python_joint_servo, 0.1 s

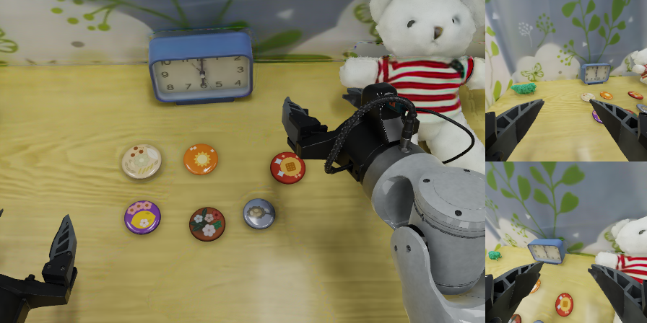R joints -95 -67 88 -123 39 47 -4, 487 -149 160, 84 36 -42, 30 -93 -20, 79. L joints 137 -78 -94 -134 -10 12 -3, 354 203 116, 95 -14 -28, -14 -99 0, 79. Camera 95 -46 792, 44 -1 -90, -2 -100 0
right.servo_j([-1.666, -1.174, 1.528, -2.145, 0.675, 0.819, -0.066])
right.gripper.move(0.079)
left.servo_j([2.396, -1.353, -1.643, -2.341, -0.179, 0.204, -0.049])
left.gripper.move(0.079)

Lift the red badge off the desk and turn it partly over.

right.servo_j([-1.561, -1.133, 1.366, -2.082, 0.809, 0.826, -0.258])
